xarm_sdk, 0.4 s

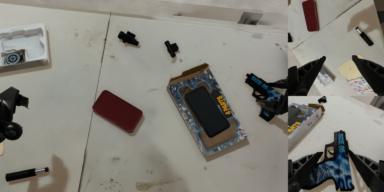R 450 -463 15, 44 46 -77, 71 -70 -1, 81. L 320 275 168, 26 -8 -96, -81 52 -26, 82. Camera 85 -14 865, 39 -5 -92, -3 -100 4
right.set_servo_cartesian([450.1, -463.1, 14.7, -179.4, -39.7, 45.0])
right.set_gripper_position(840)
left.set_servo_cartesian([319.6, 274.7, 168.4, -164.9, 4.1, -121.8])
left.set_gripper_position(844)

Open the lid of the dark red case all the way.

right.set_servo_cartesian([452.1, -461.8, 43.0, -179.6, -39.8, 45.1])
right.set_gripper_position(846)
left.set_servo_cartesian([319.5, 274.6, 168.4, -164.9, 4.1, -121.8])
left.set_gripper_position(850)
